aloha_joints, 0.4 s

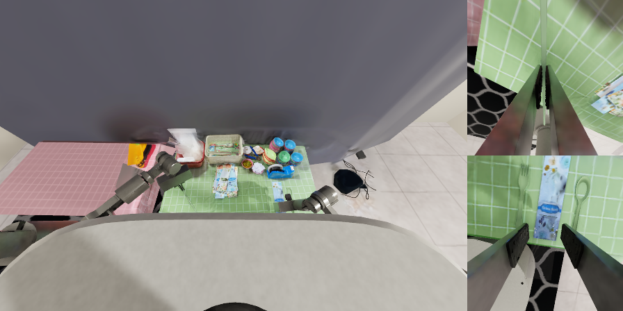R joints 105 -70 -121 -96 17 84 24, 337 -282 90, 30 3 -95, 13 -99 1, 44. L joints -103 -84 131 -83 -15 90 -72, 439 304 77, -4 -2 -100, 53 -85 0, 3. Torso joints 87. Base. Camera 64 2 973, 57 0 -82, 0 -100 1
[-1.796, -1.472, 2.292, -1.455, -0.262, 1.576, -1.253, 0.04, 1.838, -1.225, -2.116, -1.682, 0.300, 1.458, 0.426, 0.47, 0.087, 0.000, 0.000, 0.000]

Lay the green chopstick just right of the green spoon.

[-1.860, -1.598, 2.334, -1.471, -0.256, 1.721, -1.357, 0.00, 1.940, -1.351, -2.164, -1.748, 0.291, 1.672, 0.375, 0.47, 0.087, 0.000, 0.000, 0.000]
